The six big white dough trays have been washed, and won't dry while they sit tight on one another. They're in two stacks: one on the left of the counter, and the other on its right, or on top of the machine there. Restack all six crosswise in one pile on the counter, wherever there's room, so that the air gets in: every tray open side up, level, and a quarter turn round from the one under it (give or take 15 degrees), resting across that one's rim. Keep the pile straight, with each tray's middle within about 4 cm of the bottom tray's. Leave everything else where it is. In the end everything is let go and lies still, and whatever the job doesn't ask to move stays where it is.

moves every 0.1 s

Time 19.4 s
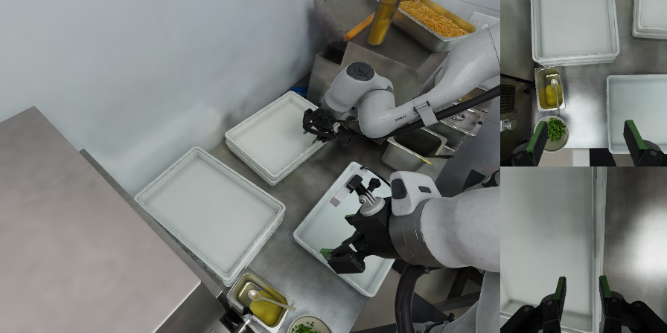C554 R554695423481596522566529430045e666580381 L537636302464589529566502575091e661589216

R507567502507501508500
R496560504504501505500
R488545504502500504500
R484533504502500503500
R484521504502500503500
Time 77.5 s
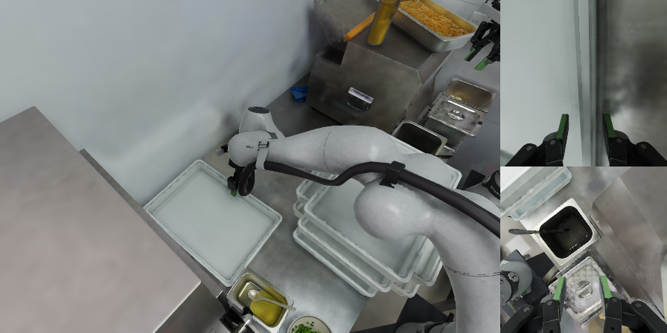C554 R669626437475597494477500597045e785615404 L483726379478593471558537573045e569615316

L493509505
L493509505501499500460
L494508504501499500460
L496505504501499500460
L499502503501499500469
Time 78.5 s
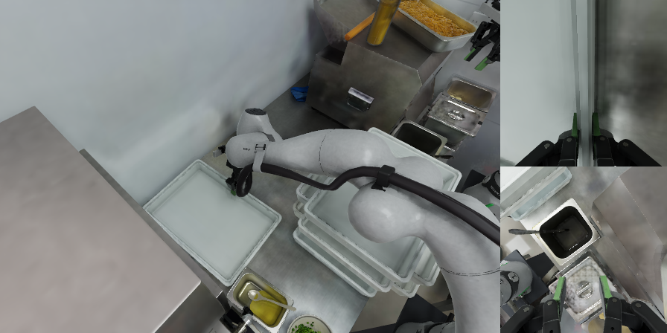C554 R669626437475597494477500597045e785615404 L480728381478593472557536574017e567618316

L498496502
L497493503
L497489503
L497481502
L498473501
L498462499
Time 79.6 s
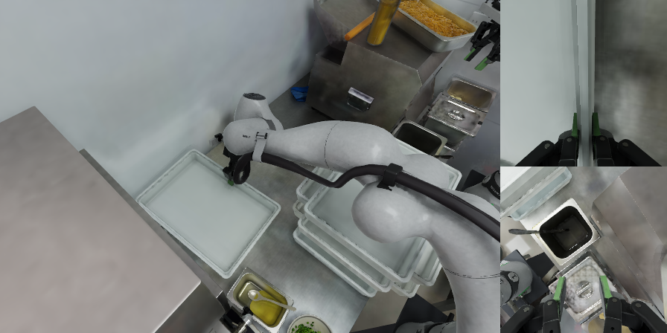C554 R669626437475597494477500597045e785615404 L478714384477594473555535575017e568615315

L506475491498502498490
L507484491497502498490
L507486491497502498490
L506486491498502498490
L505486492498502498490
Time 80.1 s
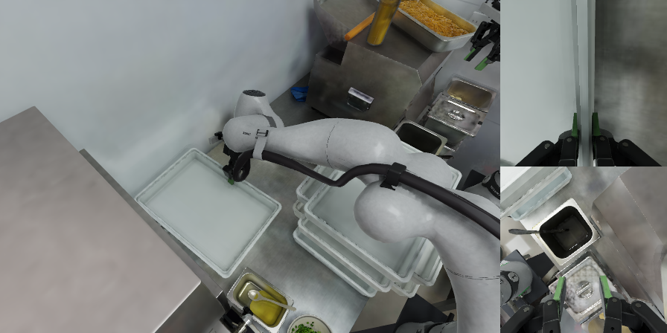C554 R669626437475597494477500597045e785615404 L479711383478593472557536574017e568613314

L504487494
L504491495
L503497497
L502501499
L501504500
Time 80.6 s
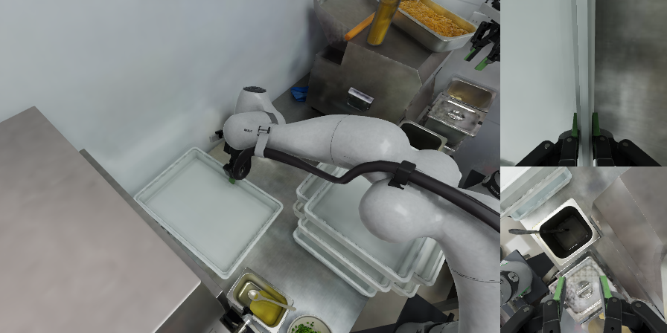C554 R669626437475597494477500597045e785615404 L480708381479593471558536573017e569610313

L499503501
L498502502
L496501502
L496500502
L496501503
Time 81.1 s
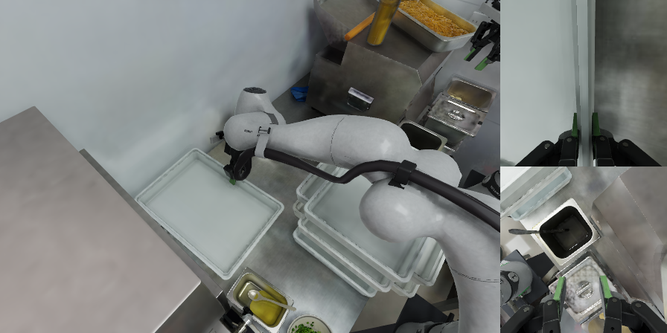C554 R669626437475597494477500597045e785615404 L480709381479593471558536573017e569610314

L497501503
L497501504
L497501503
L497501503
L498501502
L498501502
L498502502
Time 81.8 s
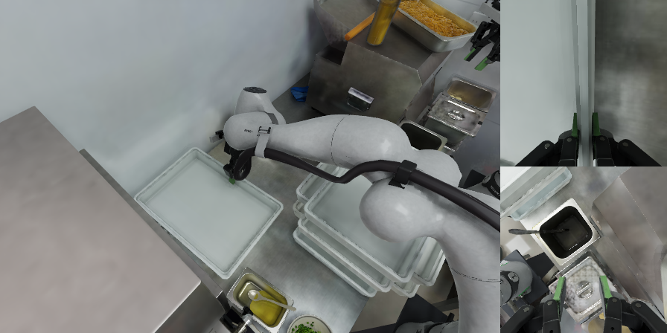C554 R669626437475597494477500597045e785615404 L480708381479593471558536573017e569610314

L499502501
L499502501
hold
hold
hold
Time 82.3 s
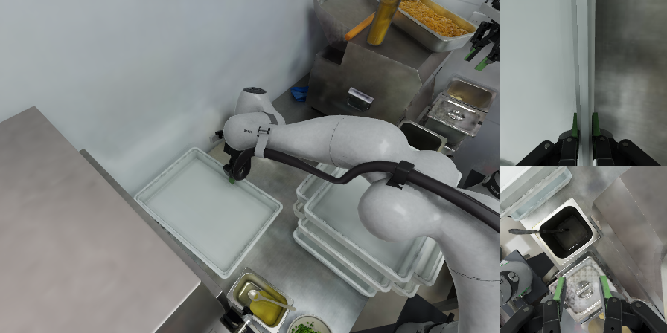C554 R669626437475597494477500597045e785615404 L480709382479593471558536573017e569610314

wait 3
L501490499
L501481499
L504463498500501500490
L509447496
L518428493499504499490
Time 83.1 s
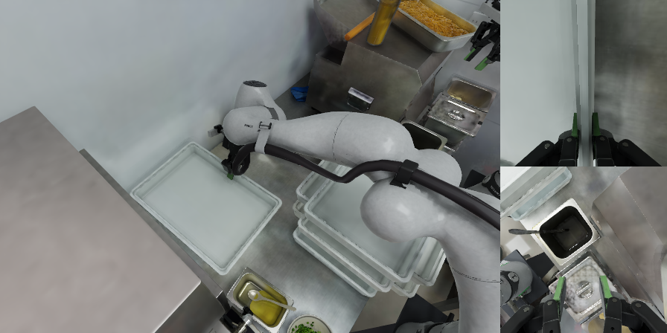C554 R669626437475597494477500597045e785615404 L479701383477593473557535574017e570608313

L526415491498506499490
L537409489498508499490
L545410485498510499490
L553415481497511499490
L558420479496511499490
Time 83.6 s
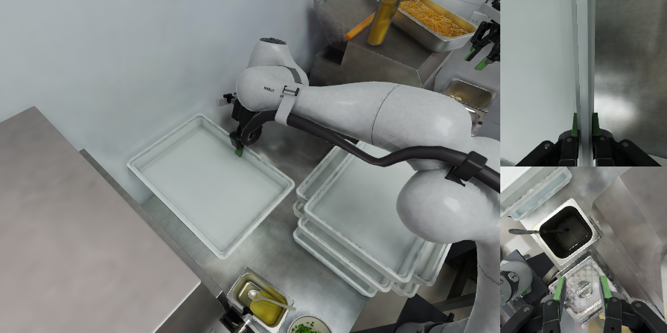C554 R669626437475597494477500597045e785615404 L489669385475594476564534569017e579592306

L565426478496511499490
L570431480497510500490
L578441482497508500490
L583449484497506500490
L589462484497503501490
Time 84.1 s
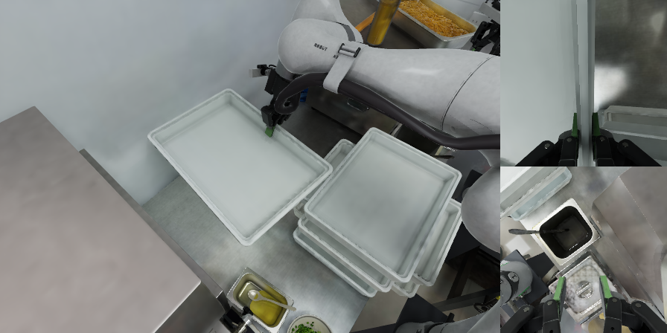C554 R669626437475597494477500597045e785615404 L513645383475594478571533563017e592577295

L592472485497500502490
L594484483497499502490
L595491482498498503490
L594497480498497503490
L593501478498496504490
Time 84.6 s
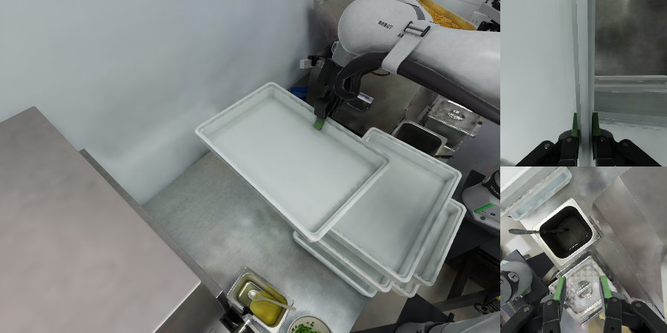C554 R669626437475597494477500597045e785615404 L547640383477594477570533563017e603570286

L593505477498496504490
L592507476499496503490
L592510476499496503490
L592512476499495502490
L591515476499495502490
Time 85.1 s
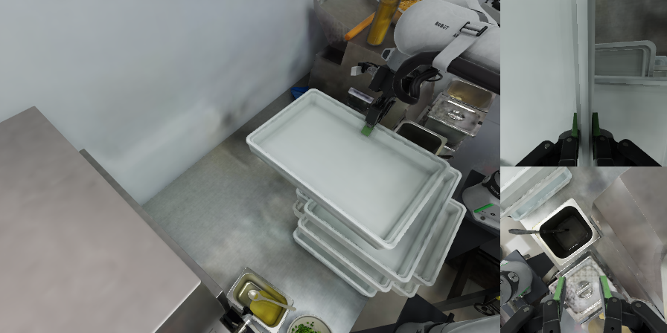C554 R669626437475597494477500597045e785615404 L581643380477594475567534566017e610566279

L590517476499495502490
L583520477499495502490
L576523477499496503490
L558530479499496503490
L542536482500497503490
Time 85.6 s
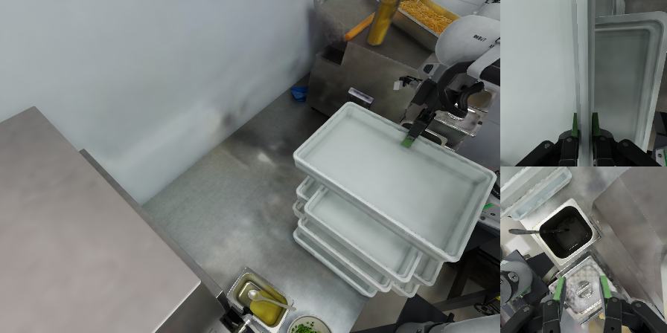C554 R669626437475597494477500597045e785615404 L610652376477594473564535569017e615566278

L524537486
L512536489
L505529491
L504522492
L503514493
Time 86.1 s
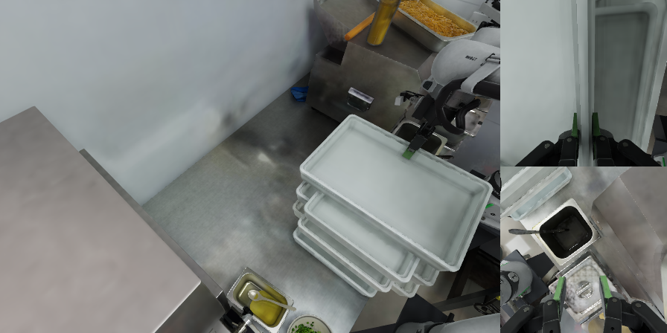C554 R669626437475597494477500597045e785615404 L614663375477594473563535570017e615566279

L503507493
L502503493
L502502493
L502502493
L502502493
L502502493
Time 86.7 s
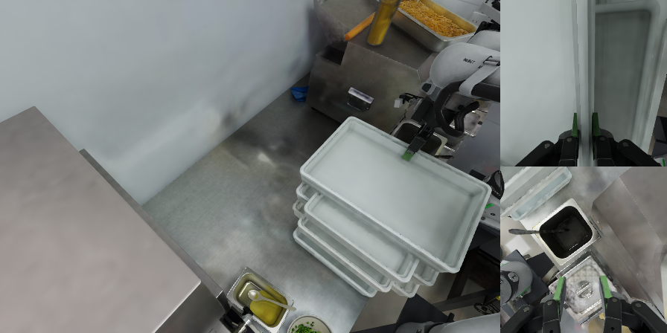C554 R669626437475597494477500597045e785615404 L615664375477594473562535570017e615566279

L501500494
L500499495
L498497497
L497497498
L497497499
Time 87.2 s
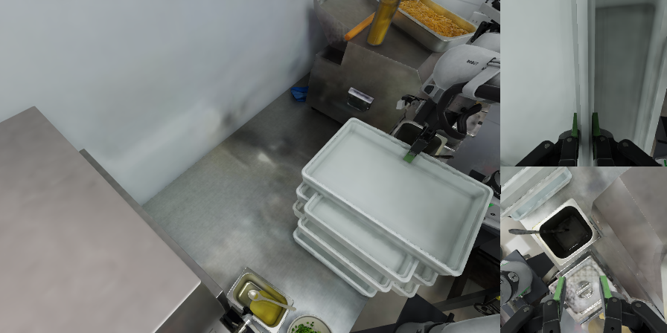C554 R669626437475597494477500597045e785615404 L615664373476593473562536570017e616566278

L498499500
hold
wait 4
L501503501
L501506501
L501506501499500499529
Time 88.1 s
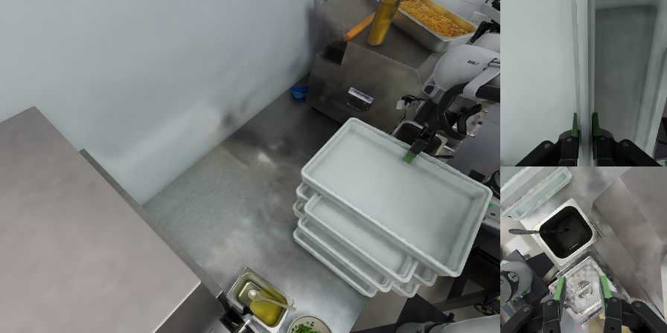C554 R669626437475597494477500597045e785615404 L615664373476593473562536570017e616565277

L500505501499500499529
L500504502499500499528
L501504502499500499519
L503493503499500499509
L505483504
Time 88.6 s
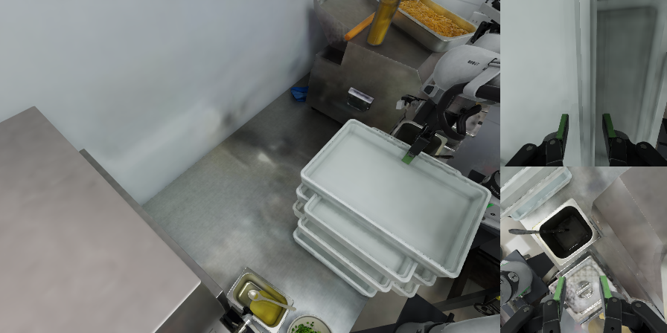C554 R669626437475597494477500597045e785615404 L614664373475593474561536570045e616565277

L505466505
L505453504
L496451496502500498500
L488454488503501498500
L471462472506501498500
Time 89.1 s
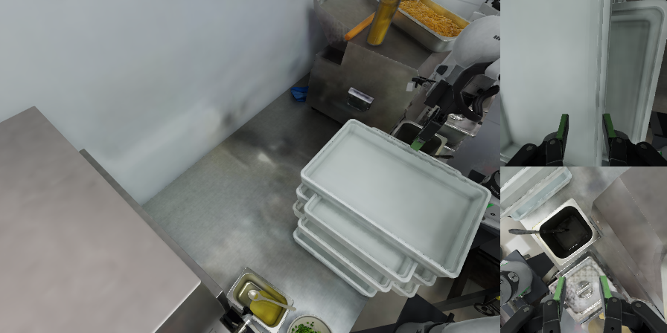C554 R669626437475597494477500597045e785615404 L612648373474594477560534572045e616564271

L459469459507501498500
L447477446509502498500
L442482440511502498500
L441487437513503498500
L441489436514503498500
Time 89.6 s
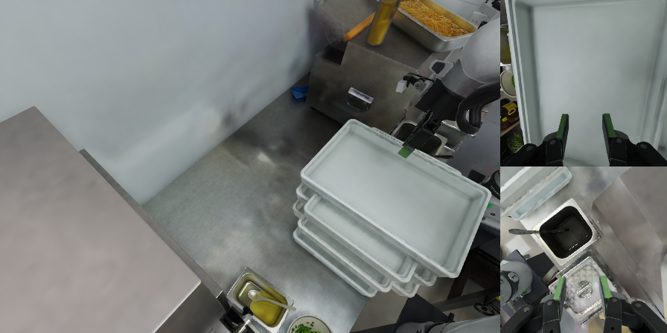C554 R669626437475597494477500597045e785615404 L591636356474596486560527576045e618563247

L441491437514504498500
L442492438515505498500
L443493440515505499500
L444494441515505499500
L444494443515506499500
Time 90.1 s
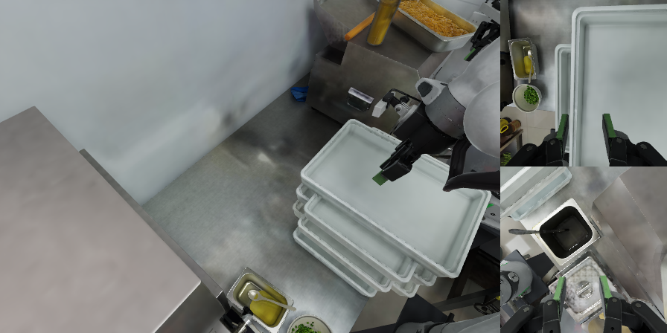C554 R669626437475597494477500597045e785615404 L567629334473596501561516578045e623571219

L445494444515506499500
L447494448514506499500
L449494451514506499500
L457495460512506499500
L463497468511506499500
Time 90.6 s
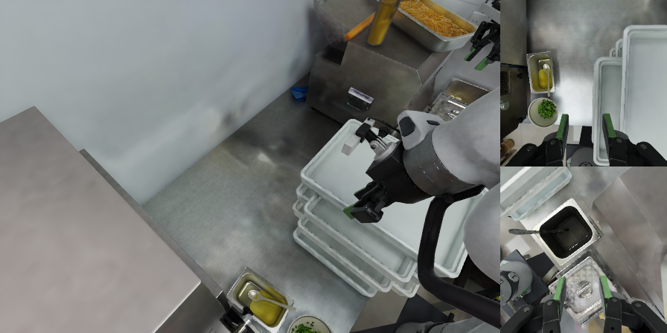C554 R669626437475597494477500597045e785615404 L546624313473595517563504577045e628582203

L478501484507505499500
L490504496505504499500
L498506505502504499500
L500507508501503499500
L499507508501503499500
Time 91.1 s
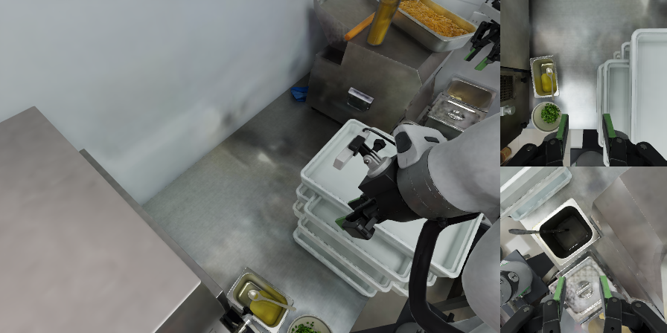C554 R669626437475597494477500597045e785615404 L542623308474594521565501576045e630585199

L499506508
L499505507
L499504505
L499502504
L500501503
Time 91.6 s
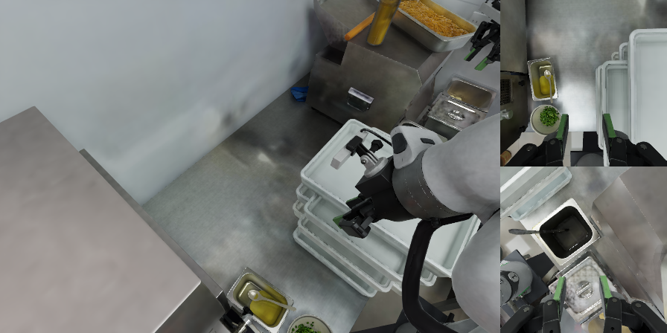C554 R669626437475597494477500597045e785615404 L542625310474594522566500575045e629585199

L500500503
L501498502
L501498501
L500497500
L500497500
L500498500
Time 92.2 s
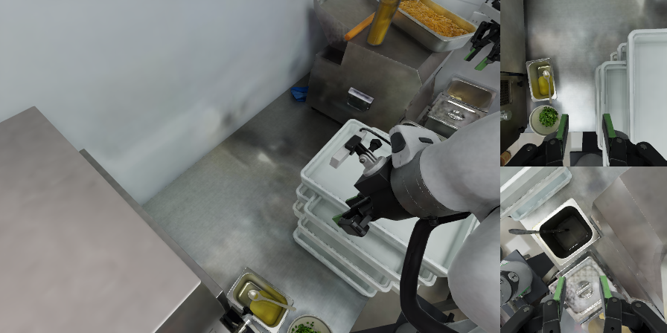C554 R669626437475597494477500597045e785615404 L542625310475594523567500575045e628585199

hold
hold
hold
hold
hold
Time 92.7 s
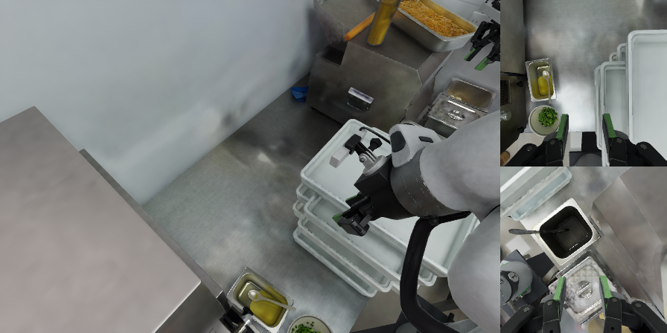C554 R669626437475597494477500597045e785615404 L542625311475594523566500575045e628584199

hold
hold
hold
hold
hold
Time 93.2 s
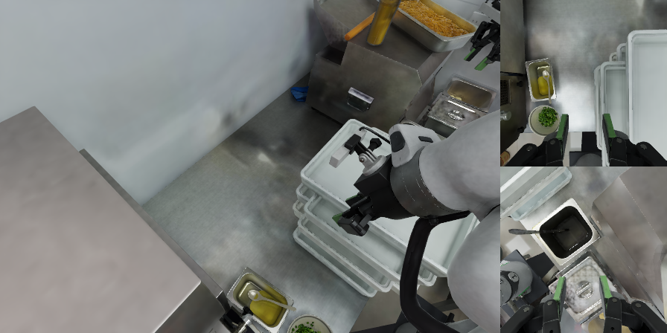C554 R669626437475597494477500597045e785615404 L542625311475594523566500575045e628584200

hold
hold
hold
hold
hold
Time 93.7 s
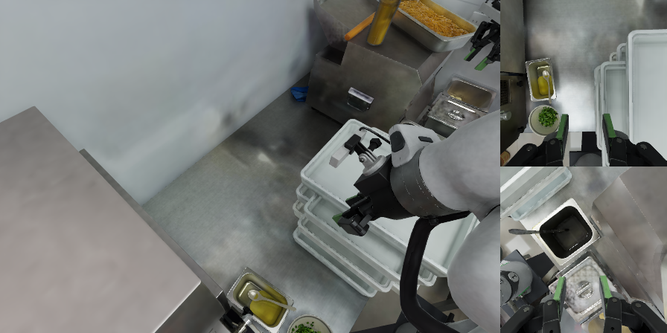C554 R669626437475597494477500597045e785615404 L542625311475594523566500575045e628584200

done
